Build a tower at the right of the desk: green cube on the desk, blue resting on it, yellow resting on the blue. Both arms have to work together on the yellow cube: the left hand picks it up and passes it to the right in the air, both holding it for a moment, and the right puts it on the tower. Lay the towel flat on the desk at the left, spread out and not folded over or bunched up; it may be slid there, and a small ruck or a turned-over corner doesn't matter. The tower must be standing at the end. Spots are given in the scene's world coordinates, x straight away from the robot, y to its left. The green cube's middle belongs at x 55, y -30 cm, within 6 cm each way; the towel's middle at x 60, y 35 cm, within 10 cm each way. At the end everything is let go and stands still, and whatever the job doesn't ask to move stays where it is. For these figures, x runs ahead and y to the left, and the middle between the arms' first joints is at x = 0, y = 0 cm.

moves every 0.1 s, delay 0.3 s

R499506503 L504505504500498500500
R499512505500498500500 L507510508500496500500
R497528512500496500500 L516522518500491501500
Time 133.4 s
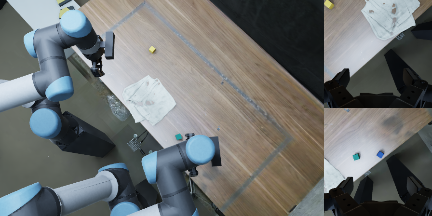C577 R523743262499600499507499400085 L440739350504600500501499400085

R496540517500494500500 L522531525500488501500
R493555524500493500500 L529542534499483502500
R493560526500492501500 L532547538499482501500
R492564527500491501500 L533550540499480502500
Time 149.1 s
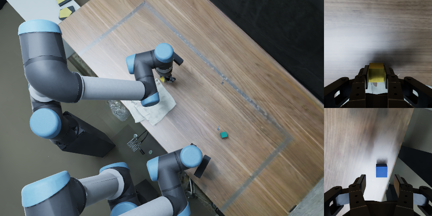C577 R523799260499600500449500414046 L501811361500600499572499431023

R500506500 L500491500
R500512500 L500484500
R500522500 L501464499500501498490
R500529500 L501451497500501497490
R500528500 L505442490497504486490
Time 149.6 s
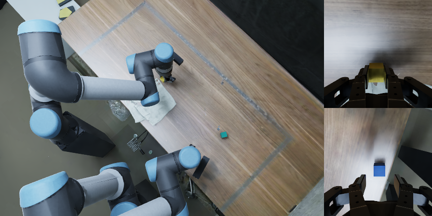C577 R523800260500600500449500414046 L501810361500600499572500431023

R500523499 L507446483494506477490
R499514499 L509454478491509469490
R499512499 L509461477491509469490
R499507500 L509467476492509468490
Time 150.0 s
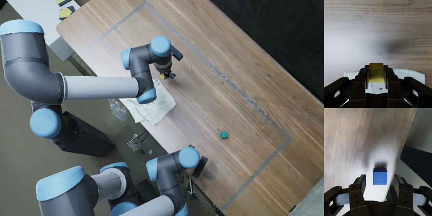C577 R523809260500600500449500414046 L501794358509600497570491429023

R499506500 L509469474492509469490
R499502500500500500460 L509471472492509469490
R499500500500500500460 L509472471491509469490
R499499500500500500460 L509475470491509469490
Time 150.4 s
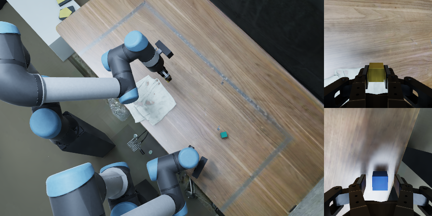C577 R523813260500600500449500414046 L505780350546587483551459425023

R499499500500500500471 L509476470491509469490
R500499500500500500477 L509478469492509469490
R500499500500500500477 L510478469492509469490
R500499500500500499477 L512479469491509469490
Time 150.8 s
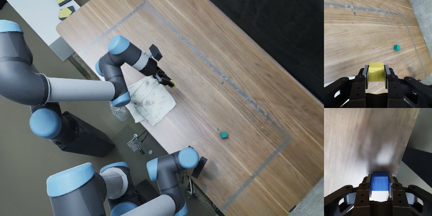C577 R523813260499600500449500414023 L509769339573561468521436426023

L514479468491509470490
L521482465492508474490
L528483463494507478490
L528491471496504488490
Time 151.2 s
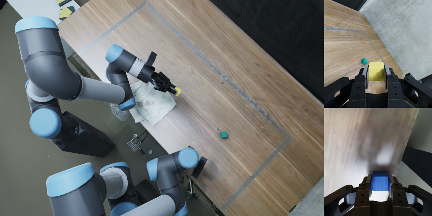C577 R523813259500600500449500414023 L513760328586524455485427433023

L523497481498502495490
L512501492
L505501496
hold
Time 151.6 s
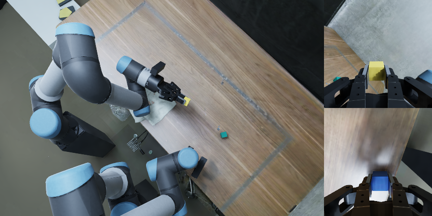C577 R523813260500600500449500414023 L522755317585500447463429440023

hold
R500493500
R500486500
R505469503500497500490
R510457506500495500490
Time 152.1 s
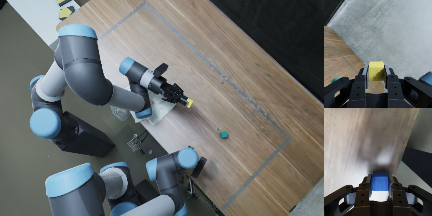C577 R523812260500600500449500414023 L524755315585500447463429440023

R529457519500484500490
R544467529500475500490
R557483537500468500490
R559492537500468500490
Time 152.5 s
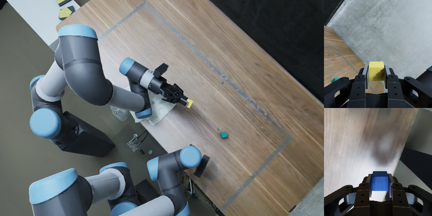C577 R525801261500600500453500412023 L524755315585500447463429440023

R560501538500468501490
R560504539500467501490
R554506535500473501490
R549505532500479500490
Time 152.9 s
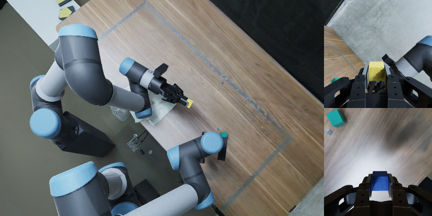C577 R544795274500600500489500401023 L524755315585500447463429440023

R535504523500489500490
R525503517500494500490
R510503507
R505502503
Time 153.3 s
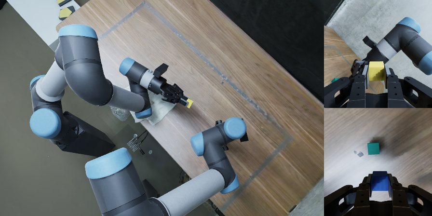C577 R564796286500600500520500402023 L524755315585500447463429440023

hold
hold
hold
R506506501
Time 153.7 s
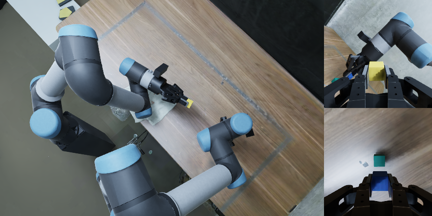C577 R568797289500600500523500403023 L524755315585500447463429440023

R511510503
R514517504
R513521503
R509520501
R505515500
R502509499
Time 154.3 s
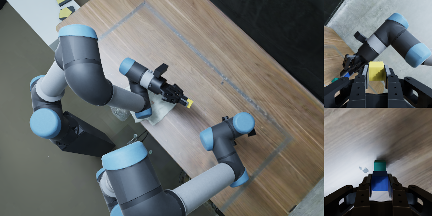C577 R571801290500600500524500403023 L524755315585500447463429440023

R501508499
R500505499500500500523
R500503499500500500523
R500501499500500501523
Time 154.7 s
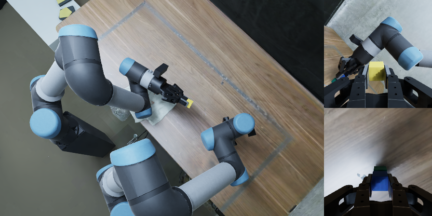C577 R573805290500600500524500403023 L524755315585500447463429440023

R500501499500500501515
hold
hold
hold
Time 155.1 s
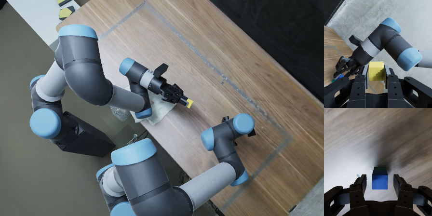C577 R573806290500600500524500403045 L524755315585500447463429440023

R500493499
R500485499
R499465501502500502500
R497450502504500505500
R492446504510500515500
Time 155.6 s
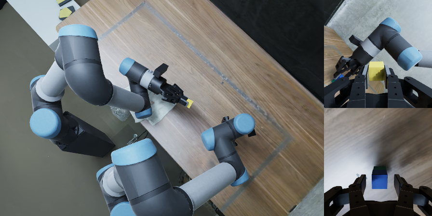C577 R573805290499600500524500403046 L524755315585500447463429440023

R488452506515500524500
R485460508519501529500
R484462509519501529500
R482467508518501529500
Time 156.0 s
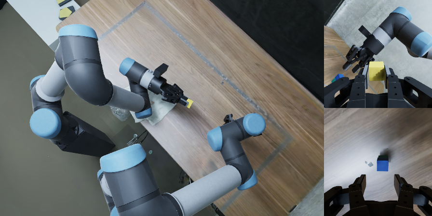C577 R570790291487599507523510403046 L524755315585500447463429440023

R481468509518500530500
R479471510519500530500
R479471510519500530500
R478473510519500530500
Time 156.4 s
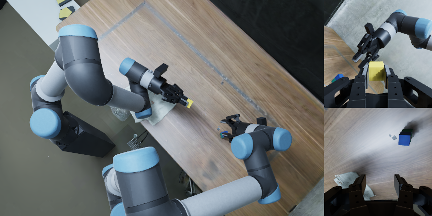C577 R564777294452583529513539409046 L524755315585500447463429440023

R478473511518500530500
R476474512519500530500
R476474512518501530500
R471476515517501527500
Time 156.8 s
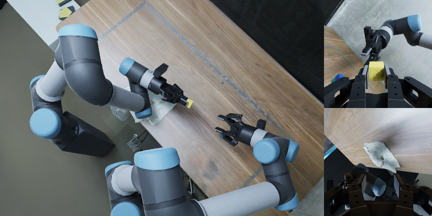C577 R555766298426550545493561421046 L524755315585500447463429440023

R467478518514501523500
R470487517508500513500
R477495514503500505500
R488500508
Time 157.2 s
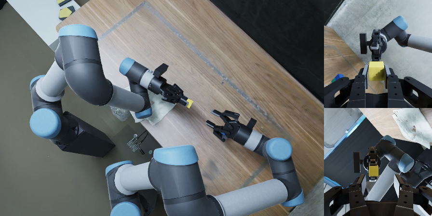C577 R545757302415509552469570436046 L524755315585500447463429440023

R494499504
hold
hold
R493501505500500500490
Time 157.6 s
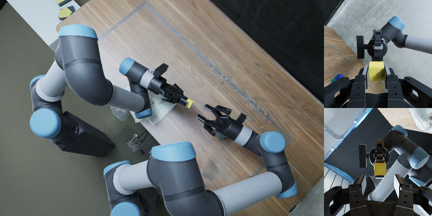C577 R538755307415500552463571440046 L524755315585500447463429440023

R487503509500500500490
R480503513500500500491
R479502514
R482501512
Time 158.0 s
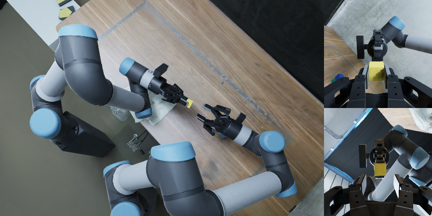C577 R537756308415500552463571440041 L524755315585500447463429440023

R486500509
R491499505
R493499504
R497500502
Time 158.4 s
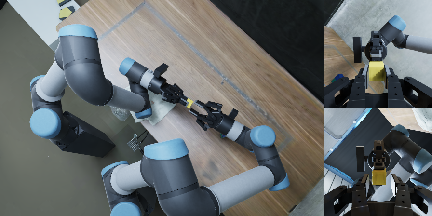C577 R530756312415500552463570440036 L524755315585500447463429440023

hold
hold
hold
R500500500500500500494
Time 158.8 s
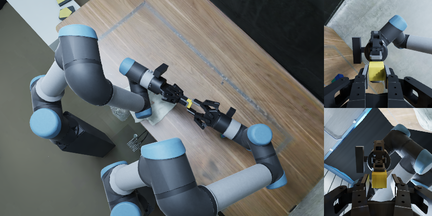C577 R528756313415500552463570440036 L524755315585500447463429440023

R500500500500500500494
R500500500500500500489
R500500500500500500495
R500500500500500500495
hold
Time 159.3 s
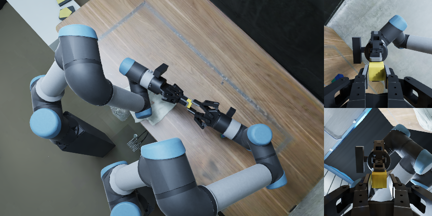C577 R528756313415500552463571440030 L524755315585500447463429440023

R500500500500499500475
R500500500500499500475
R500500500500500500476
hold
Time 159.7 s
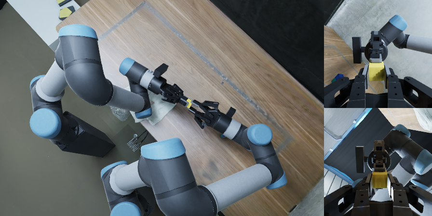C577 R528756313415500553463571440025 L524756315585500447463429440023

hold
hold
hold
hold
